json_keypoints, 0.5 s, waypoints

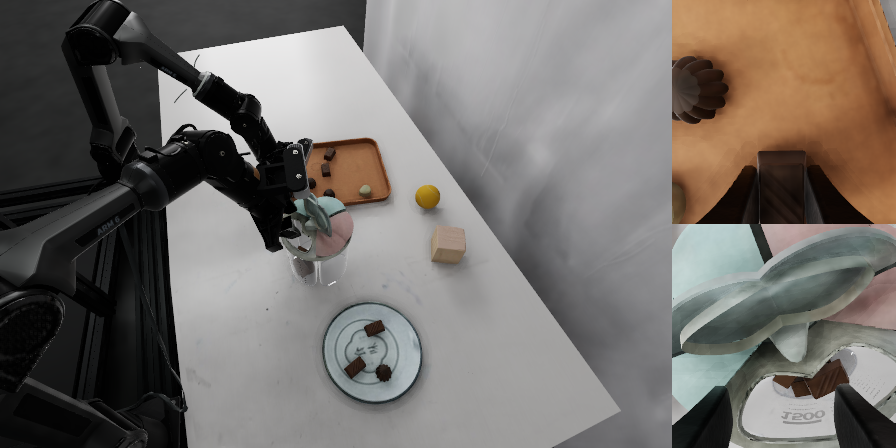R 322 -56 168, 43 3 -90, -13 -99 -10, 46. L 352 145 20, 25 -14 -96, -51 -86 -1, 20. Camera 282 -425 681, 18 54 -82, 95 -32 0
{"right": {"points": [270.8, -59.5, 276.4, 326.7, -23.6, 171.2, 317.9, -88.3, 164.9]}, "left": {"points": [322.2, 161.3, 135.2, 341.9, 127.5, 20.0, 362.0, 161.6, 20.3]}}

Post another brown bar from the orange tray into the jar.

{"right": {"points": [269.9, -79.8, 293.8, 321.1, -42.9, 186.5, 316.5, -109.0, 182.1]}, "left": {"points": [321.5, 161.0, 150.2, 342.8, 129.8, 35.2, 358.7, 156.3, 35.1]}}
